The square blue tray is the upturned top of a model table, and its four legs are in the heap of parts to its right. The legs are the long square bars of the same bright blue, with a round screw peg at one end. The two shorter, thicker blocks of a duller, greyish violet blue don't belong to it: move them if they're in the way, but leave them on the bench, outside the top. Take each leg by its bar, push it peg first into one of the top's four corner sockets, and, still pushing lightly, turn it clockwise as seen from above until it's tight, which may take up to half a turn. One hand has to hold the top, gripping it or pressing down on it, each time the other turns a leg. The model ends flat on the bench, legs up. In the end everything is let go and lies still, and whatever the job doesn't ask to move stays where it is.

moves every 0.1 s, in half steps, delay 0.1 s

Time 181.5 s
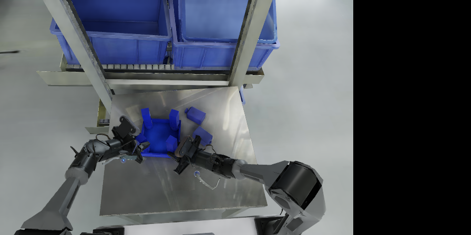C560 R495701327427550546447500415031 L469686330553570548434498575031

R557588494482510471500 L524526471492536493490
R556586496482510471500 L524526467492546493490
R558586498482510469500 L525528462492556495490
R560586500482510469500 L527526456492566493490
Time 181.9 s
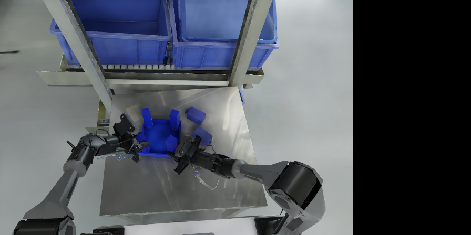C560 R495701327427550547446499416031 L469686330559569541444499583031

R560584502482510471500 L525526450490572493490
R560582504482510471500 L526526444490572493490
R562580508482512471500 L524524439490572493490
R563580510484512473500 L522524435491572491490
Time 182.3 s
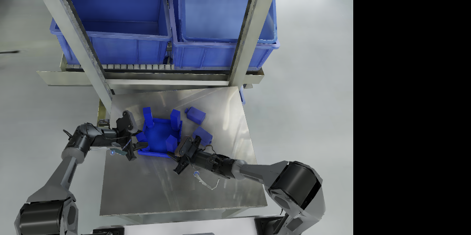C560 R495701327427550546446499416031 L470686330567570525465500594033

R563578512484514473500 L526528432496564496490
R563578512484514473500 L526528434496554496490
R563580510484514471500 L526526434496546494490
R563580510484514471500 L526526436494544494490
